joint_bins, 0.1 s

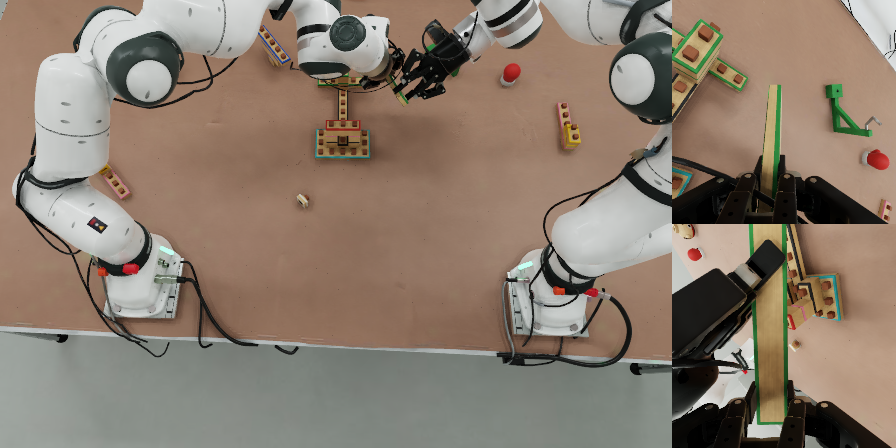R joints 10 13 12 -123 61 107 -9, 391 -130 230, -44 74 -51, -27 -65 -71, 32. L joints -31 38 -26 -95 53 153 -122, 493 -104 169, 42 -32 -85, 43 -76 49, 16. Camera -307 -3 1138, 36 2 -93, 5 -100 -1

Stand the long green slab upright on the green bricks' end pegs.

128 128 128 128 128 128 128 16 128 128 128 128 128 128 128 0
